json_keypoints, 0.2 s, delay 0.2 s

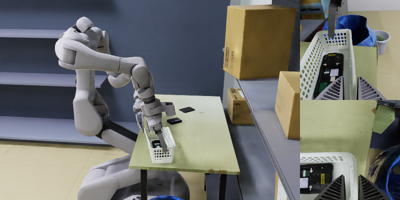R 457 -398 84, 27 6 -96, 21 -98 0, 25. L 352 -216 85, 21 -78 -59, -97 -21 -7, 25. Camera 537 -1764 813, -10 93 -34, 99 11 0
{"right": {"points": [424.1, -405.2, 198.7, 452.3, -376.0, 83.6, 461.6, -420.0, 83.5]}, "left": {"points": [326.1, -122.2, 155.6, 329.8, -220.7, 83.6, 373.5, -211.1, 86.7]}}

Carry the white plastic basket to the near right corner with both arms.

{"right": {"points": [424.1, -407.6, 214.4, 452.3, -378.6, 99.0, 461.9, -424.0, 99.3]}, "left": {"points": [325.5, -110.6, 170.0, 328.7, -209.1, 97.7, 373.6, -199.2, 100.9]}}
